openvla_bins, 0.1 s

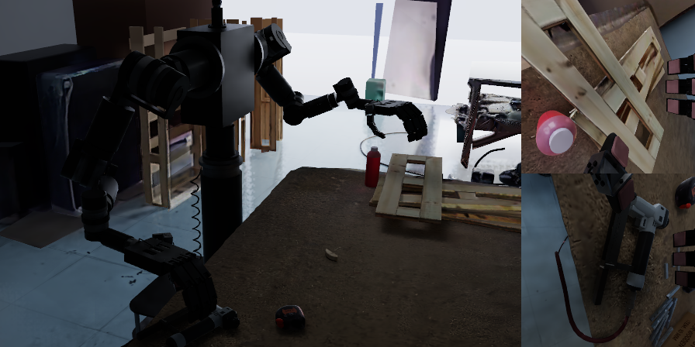R -212 327 1544, 84 33 43, 19 58 -80, 101, tips -31 88 165, 25 195 215, 22 221 191, 23 240 160. L 552 -154 2406, -34 66 -67, -94 -25 23, 101, tips -29 -94 161, 21 -202 202, 16 -227 177, 15 -244 145. Base. Camera 919, 0 -94 -34

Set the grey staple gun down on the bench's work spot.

128 131 129 128 127 129 243 127 127 128 142 134 133 142 135 133 141 134 132 128 128 128 128 128 128 211 128 128 128 128 128 128 128 128 128 128 128 128 128 128 128
